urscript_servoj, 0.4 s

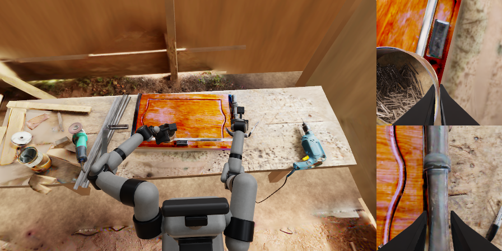R joints -12 -2 17 -93 -23 67 -26, 591 -313 81, 58 -5 -81, -10 -100 -1, 29. L joints -46 48 -54 -99 16 33 -51, 479 121 123, 7 -45 -89, -98 -19 1, 6. Camera -109 20 1234, 52 -2 -85, -5 -100 -1
servoj([-0.2085, -0.0420, 0.3010, -1.6256, -0.4005, 1.1734, -0.4519]) # right
rq_move(173) # right
servoj([-0.7972, 0.8461, -0.9471, -1.7250, 0.2775, 0.5816, -0.8936]) # left
rq_move(239) # left

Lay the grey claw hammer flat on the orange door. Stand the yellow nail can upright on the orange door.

servoj([-0.2271, -0.0923, 0.2609, -1.5836, -0.4143, 1.1584, -0.4162]) # right
rq_move(255) # right
servoj([-0.8173, 0.6704, -0.9395, -1.6167, 0.2076, 0.6282, -0.9227]) # left
rq_move(255) # left
